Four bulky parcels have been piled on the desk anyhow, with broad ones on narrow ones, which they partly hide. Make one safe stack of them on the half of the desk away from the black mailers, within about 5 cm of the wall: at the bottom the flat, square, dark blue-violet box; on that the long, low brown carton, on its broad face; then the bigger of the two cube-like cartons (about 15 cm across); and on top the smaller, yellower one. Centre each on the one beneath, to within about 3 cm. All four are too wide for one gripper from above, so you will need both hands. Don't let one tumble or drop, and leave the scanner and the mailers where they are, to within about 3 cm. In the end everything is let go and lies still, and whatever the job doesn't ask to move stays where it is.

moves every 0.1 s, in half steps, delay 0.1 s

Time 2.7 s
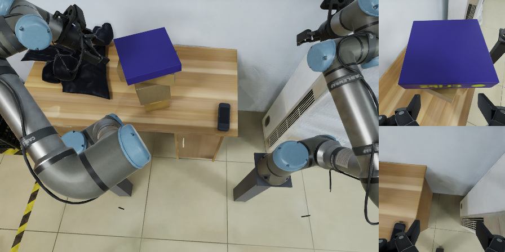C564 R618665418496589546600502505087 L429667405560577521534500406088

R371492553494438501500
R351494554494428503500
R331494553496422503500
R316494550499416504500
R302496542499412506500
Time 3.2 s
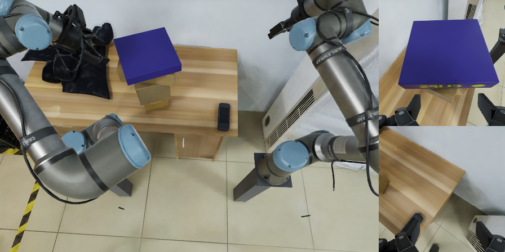C564 R586664429474590534584504554087 L429666405560577521534500406088

R297498533501410508500
R293500521504410511500
R295504511504414513500
R299506500505418517500
R310508490505422517500
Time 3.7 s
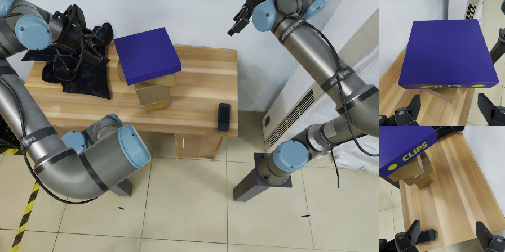C564 R541664435451587509530507595087 L429666405560577521534500406088

R324510481507428519500
R342510478507436517500
R364512475505446517500
R388508476505456515500
R419508479502468512500
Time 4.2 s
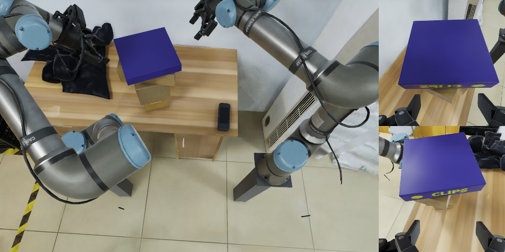C564 R504666431441579485478503598087 L429666405560577521534500406088

R449504488503480508500
R477502496501490504500
R494500499
hold
hold
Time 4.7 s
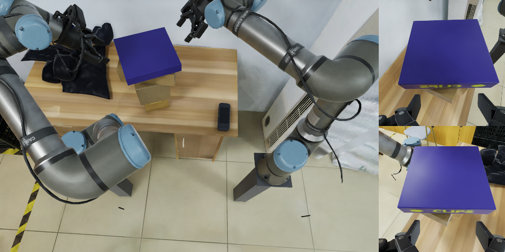C564 R496667429439576478466500594087 L429666405560577521534500406088

hold
hold
R498512498500500500462 L502510502497500509462
R493522497500500500462 L504520501494500515462
R491532495500500500464 L506532501492502522464
R491530495500500500481 L504532501492500522480
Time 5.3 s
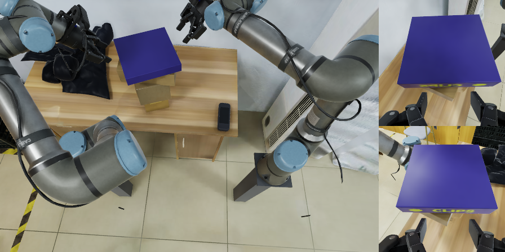C564 R495669429439576478466500594062 L429668405555581520534500406062

R491534495 L504532501492500522500
R491534495 L504532501492500522500
R491534495 L506534501490500522500
R493532495 L506532501490500524500
R491532495 L506532501492500522500
